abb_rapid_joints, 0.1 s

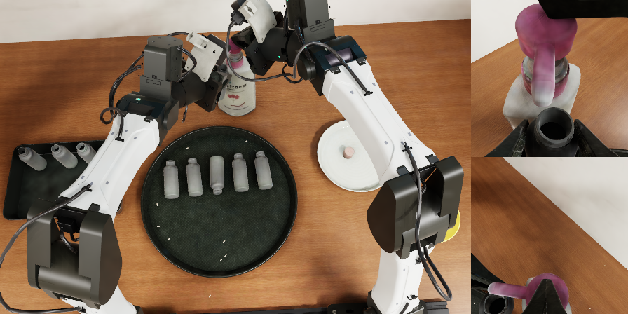R joints 18 117 109 -27 -29 -19, 518 2 269, 54 68 -49, 79 -61 1, 0. L joints -17 106 81 -12 22 12, 483 38 207, 60 -58 -55, -67 -74 5, 31. Camera 24 20 891, 37 0 -93, -5 -100 -2
T_ROB_R: MoveAbsJ [18.0,117.2,109.2,-27.4,-29.2,-19.5], vmax, fine, tool0;
T_ROB_R: g_MoveTo 0.0;
T_ROB_L: MoveAbsJ [-16.5,105.7,81.4,-12.3,22.2,12.2], vmax, fine, tool0;
T_ROB_L: g_MoveTo 31.3;

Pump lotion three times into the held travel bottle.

T_ROB_R: MoveAbsJ [17.9,119.3,103.5,-26.4,-27.5,-19.4], vmax, fine, tool0;
T_ROB_R: g_MoveTo 0.2;
T_ROB_L: g_MoveTo 0.0;
